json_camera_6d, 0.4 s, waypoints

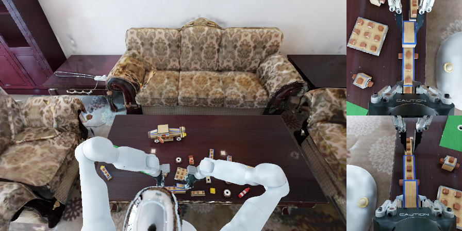R 57 478 1188, -48 62 62, 0 -71 71, 31. L -62 469 1180, 22 69 69, 1 70 -71, 19. Camera 1262, -3 -70 -71
{"right": {"position": [0.057, 0.478, 1.188], "rotation": [-0.875, -0.341, -0.343, -0.003, -0.705, 0.709], "gripper": 0.031}, "left": {"position": [-0.062, 0.469, 1.180], "rotation": [0.976, -0.160, -0.149, 0.006, 0.703, -0.711], "gripper": 0.019}}

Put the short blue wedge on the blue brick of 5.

{"right": {"position": [0.057, 0.480, 1.188], "rotation": [-0.875, -0.337, -0.348, -0.011, -0.705, 0.710], "gripper": 0.000}, "left": {"position": [-0.062, 0.469, 1.180], "rotation": [0.976, -0.160, -0.149, 0.006, 0.703, -0.711], "gripper": 0.020}}
